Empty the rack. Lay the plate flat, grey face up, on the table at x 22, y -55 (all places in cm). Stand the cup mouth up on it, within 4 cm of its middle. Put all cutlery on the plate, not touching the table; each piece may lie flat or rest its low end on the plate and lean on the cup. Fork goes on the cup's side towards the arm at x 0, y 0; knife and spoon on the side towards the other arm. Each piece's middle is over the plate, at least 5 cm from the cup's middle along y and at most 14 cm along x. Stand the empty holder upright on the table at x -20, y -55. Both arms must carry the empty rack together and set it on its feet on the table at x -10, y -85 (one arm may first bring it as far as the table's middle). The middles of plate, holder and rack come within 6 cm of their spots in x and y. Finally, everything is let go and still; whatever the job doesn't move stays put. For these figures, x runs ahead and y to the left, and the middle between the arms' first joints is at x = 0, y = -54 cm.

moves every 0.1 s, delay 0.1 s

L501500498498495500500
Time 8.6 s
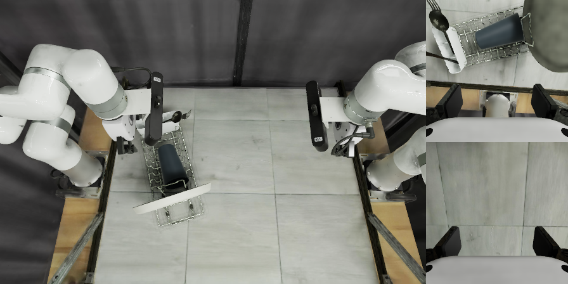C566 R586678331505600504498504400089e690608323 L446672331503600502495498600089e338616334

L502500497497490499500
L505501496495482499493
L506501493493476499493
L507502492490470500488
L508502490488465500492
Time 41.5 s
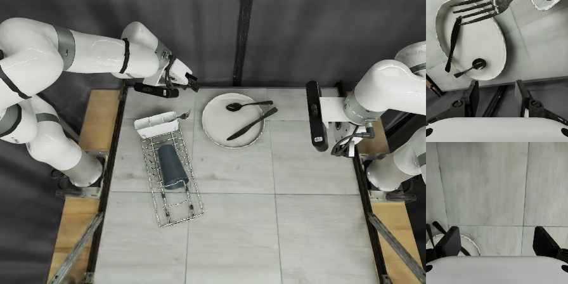C566 R586678331505600504498504400089e690608323 L481705394548587503575461446049e384600331

L484493473518534502500
L485494470519535502500
L486495468519536502500
L487495470517533501500
L487496472515530501500
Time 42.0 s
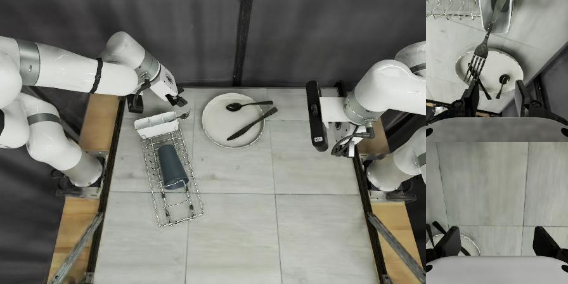C566 R586678331505600504498504400089e690608323 L473701378547588503514496401049e368602324

L496509479511522501500
L506521486508515501500
L506525492503508502500
L505521497
L502512500
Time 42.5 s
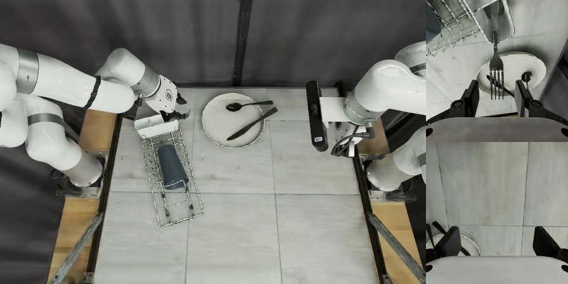C566 R586678331505600504498504400089e690608323 L475708372547588503488509401049e366602325

L500504499
hold
hold
L502504500
L504509500
L506514500
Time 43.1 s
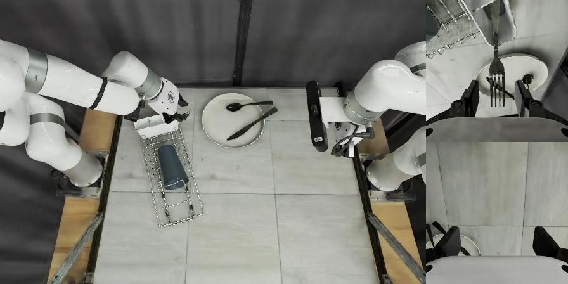C566 R586678331505600504498504400089e690608323 L476711372547588503488509401049e370601328

L507516500
L505513500
L504510500
L502505501500500500460
L500502500500501501460
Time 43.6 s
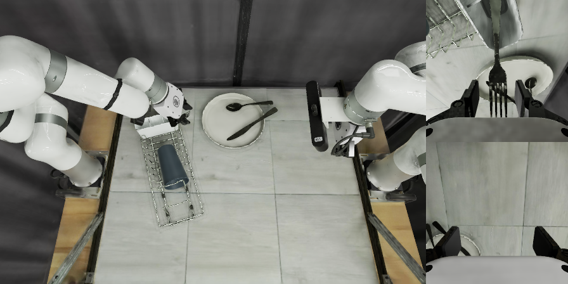C566 R586678331505600504498504400089e690608323 L479716372546589502488509401043e377600332

L500501500500500500463
L500500500500500500478
L499501500500500501478
L500500501500500500478
hold
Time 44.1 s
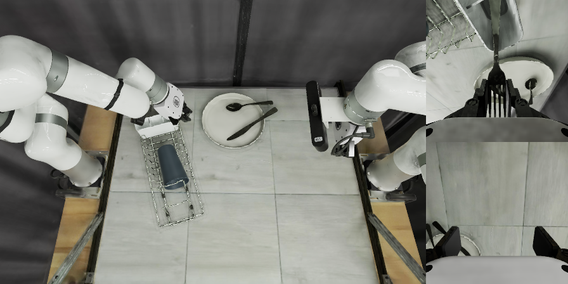C566 R586678331505600504498504400089e690608323 L479717372546589502488509401023e378600332

hold
hold
hold
L503493499
L506487498
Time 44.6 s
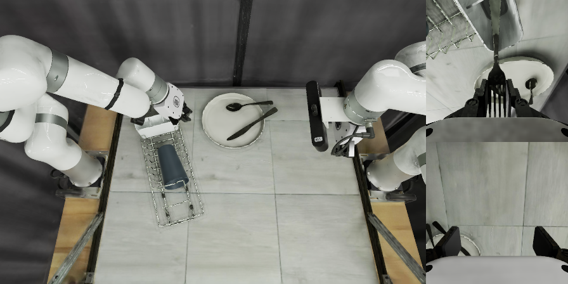C566 R586678331505600504498504400089e690608323 L479716372546589502488508401023e377600332

L514472497
L520460495
L525452496
L525451496
L524462501507506501490
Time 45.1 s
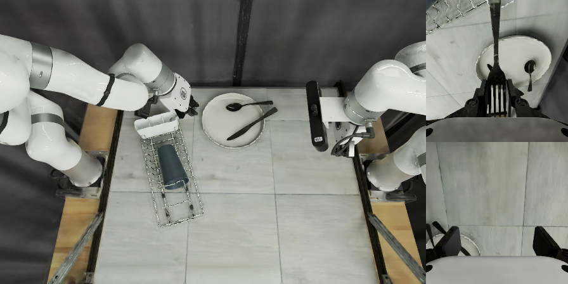C566 R586678331505600504498504400089e690608323 L488698369545589501488508401023e375601327

L524473505512511503490
L521495510517518508490
L519509516522525512490
L514523513523528517490
L512528510524530519490
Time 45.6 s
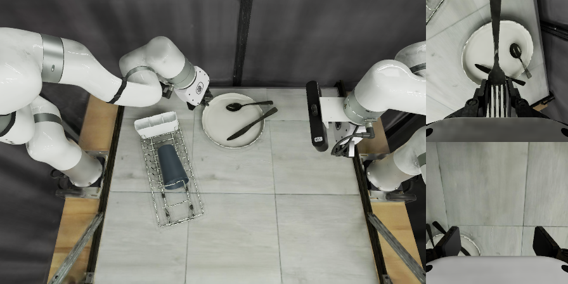C566 R586678331505600504498504400089e690608323 L497696376531593520447535422023e385600329

L510532507522530521490
L508534506520530523490
L509534506518530524490
L509534506517529526490
L509541505514525524490
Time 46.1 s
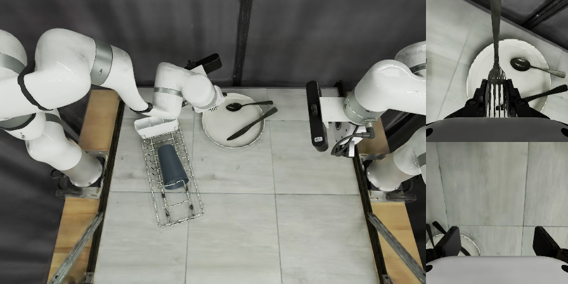C566 R586678331505600504498504400089e690608323 L501711381510590543406523475023e403603336

L508549503510521521490
L503554501505511512490
L501555500501502503490
L498541501
L497528500
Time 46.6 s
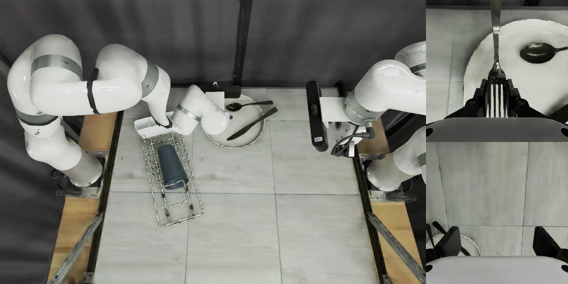C566 R586678331505600504498504400089e690608323 L503736382502585553400501501023e423612342

L500516500
L499513500
L500507500
hold
hold
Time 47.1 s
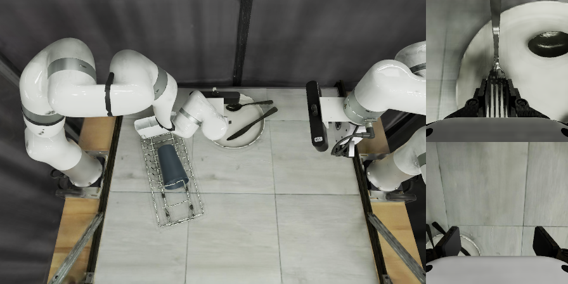C566 R586678331505600504498504400089e690608323 L503743382501585553400501501023e427615343

hold
hold
L500500500500500501514
L500500500500500501512
L500500500500500500510
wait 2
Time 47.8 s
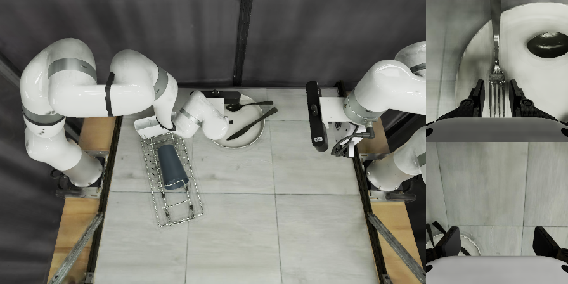C566 R586678331505600504498504400089e690608323 L503743382501585553400500501034e427615343

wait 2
L500493496
L500487492
L498471484499502500500
L495459478498504502500
L484451484494513506500
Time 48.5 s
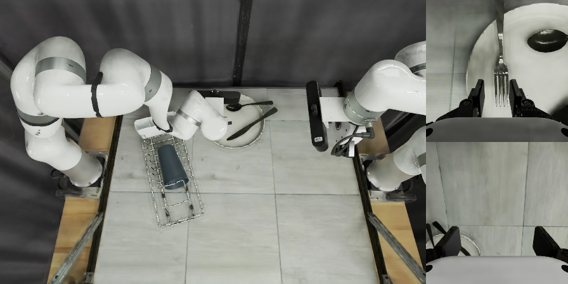C566 R586678331505600504498504400089e690608323 L501733376499586552400497504034e418610339

L472450492490522510500
L464449500489523510500
L465451499489523509500
L478468500494513504500
L475472501494515504500
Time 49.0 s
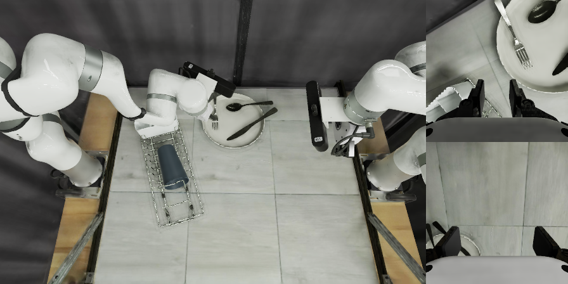C566 R586678331505600504498504400089e690608323 L487712373500594535411485543034e394601332

L459469498488527509500
L452476501487528506522
L447493500487529504522
L443512499487527504527
L445521499488525502516
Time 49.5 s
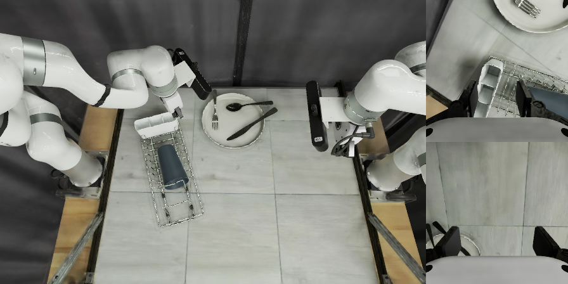C566 R586678331505600504498504400089e690608323 L464704372501599513449490585055e373601325

L459532499491517501509
L474539499494509500500
L485533497496504502500
L493523498
L499510500
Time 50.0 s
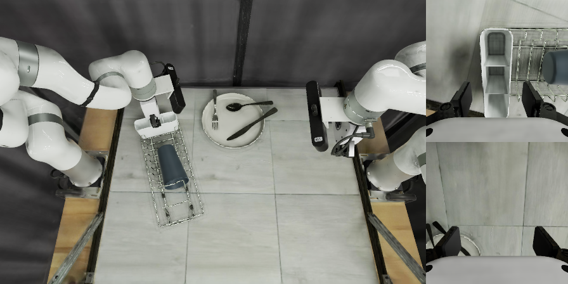C566 R586678331505600504498504400089e690608323 L449719371500600500471500596067e367602325

L498503499
hold
hold
L501506501
L501513501
L498521499
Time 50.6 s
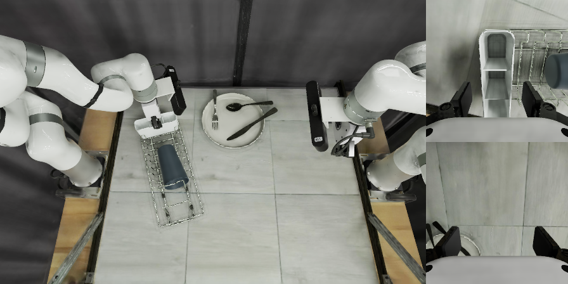C566 R586678331505600504498504400089e690608323 L449722371501600500471500596067e370601327

L498525499
L497521499
L497516499
L499508499500500500460
L499502499500500500460
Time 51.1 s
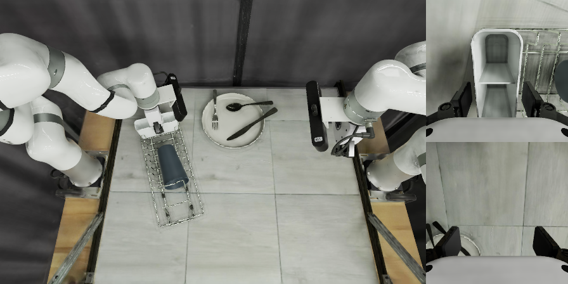C566 R586678331505600504498504400089e690608323 L448731371500600500471500596062e378600330

L500500500500500500460
L500500501500500500460
L501499501500500500460
L501499500500500500460
hold
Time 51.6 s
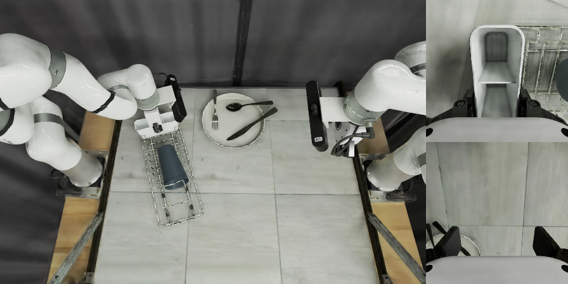C566 R586678331505600504498504400089e690608323 L448732371500600500471500596044e377600330

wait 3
L500492500
L500485500
L503468501
L502455501
L518457495502502497490
L529467487502504498490
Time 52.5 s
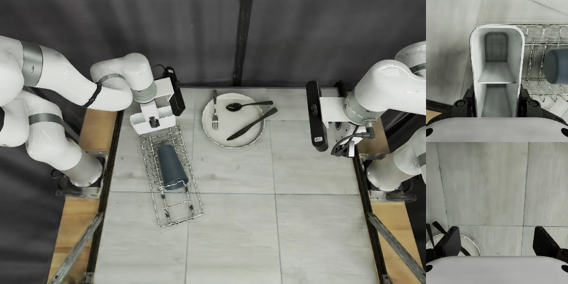C566 R586678331505600504498504400089e690608323 L449718370499600499471500596044e369602327

L542479473501508499490
L555486466500509499490
L558490462500511500490
L559490462501511500490
L556492458501510500490
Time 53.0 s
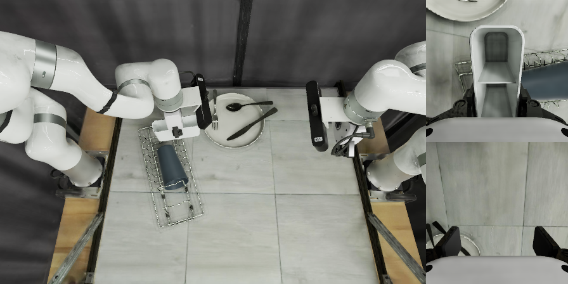C566 R586678331505600504498504400089e690608323 L473709354500600500486500599044e378600329

L555493454500510500490
L551497449500511500490
L548499446500511500490
L541503442500511500490
L538505440500511499490
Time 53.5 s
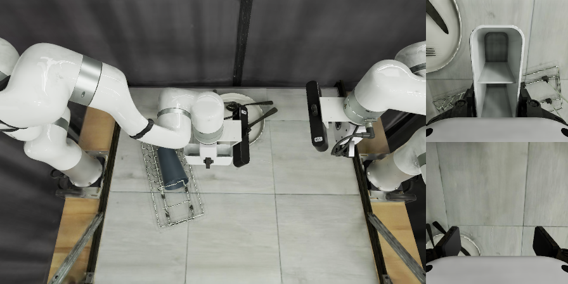C566 R586678331505600504498504400089e690608323 L502707325500600500506500600044e402602329

L531509436500511500490
L527511435500510500490
L524512434500510500490
L523512434500510500490
L521516442499509500490
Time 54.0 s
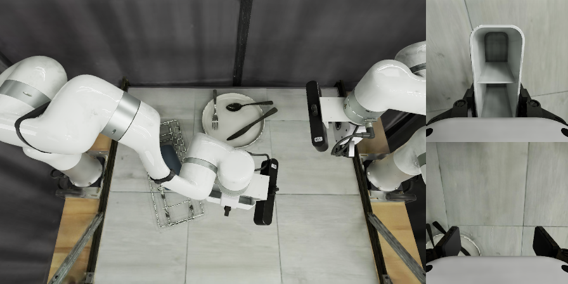C566 R586678331505600504498504400089e690608323 L515712294500600501523499597044e418609324

L518521451499507500490
L511534474500504500490
L505545489
L499539499
L497529502
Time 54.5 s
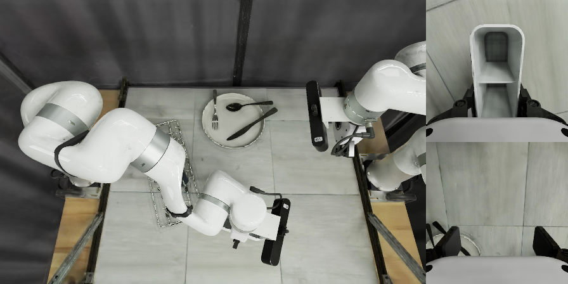C566 R586678331505600504498504400089e690608323 L521727277501600500531500595044e432618317

L499518501
L499514501
L499508500
L499503500
hold
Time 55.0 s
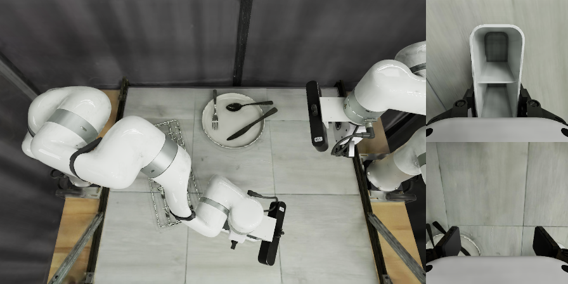C566 R586678331505600504498504400089e690608323 L521735277500600500531500595044e435621317

hold
hold
L500499501500500500521
L500499501500500500521
L500499500500500500518
L500500500500500500506
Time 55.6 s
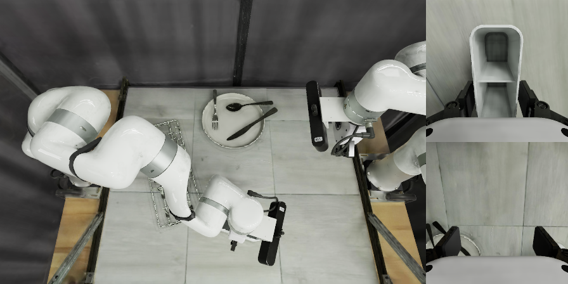C566 R586678331505600504498504400089e690608323 L521735277501600500531500595061e434621317

hold
hold
L500493500
L500486500
L501468500
L501453501
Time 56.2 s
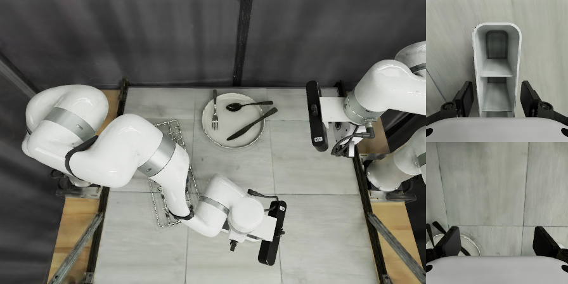C566 R586678331505600504498504400089e690608323 L520731277499600501531500595064e433619317

L498454513501505499500
L493463526502509499500
L485474545503513501500
L479481558504517502500
L473484561504517503500
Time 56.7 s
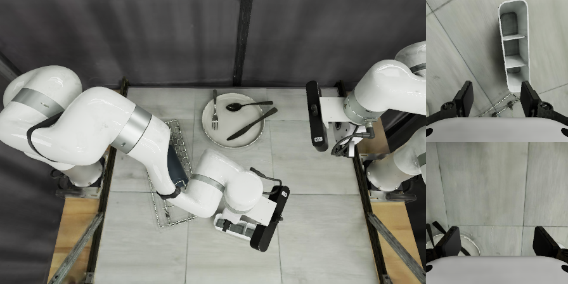C566 R586678331505600504498504400089e690608323 L515712292499600504549497587064e421610322

L467486558504518503500
L458492551505519503509
L449498546505519504509
L441505535504519505519
L436510528504518505515
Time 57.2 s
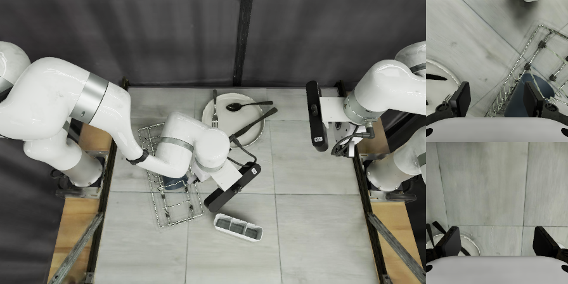C566 R586678331505600504498504400089e690608323 L494708319496599513578495562073e400602327

L434513521504517505513
L435515518504516505506
L451524515503512504500
L467533514501507503500
L481529510500503502500
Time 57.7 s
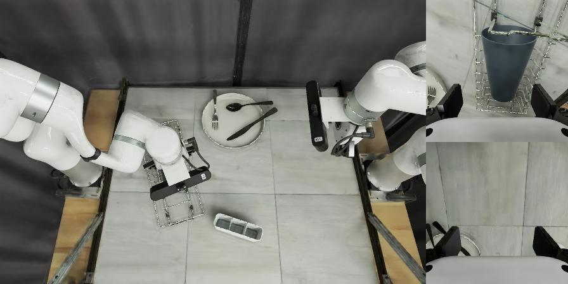C566 R586678331505600504498504400089e690608323 L466717329494598521593498536088e379600327

L491521506
L497510503
L497504501
hold
hold
